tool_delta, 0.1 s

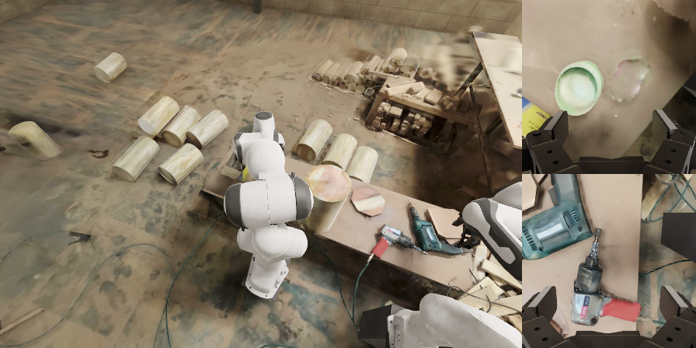R 748 882 326, -2 100 -1, -40 -2 -91, 85. L 12 944 714, 2 100 -1, 24 -2 -97, 70. Camera 1181, -1 82 58, 100 1 0

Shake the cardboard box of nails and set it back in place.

L476464514501498484493
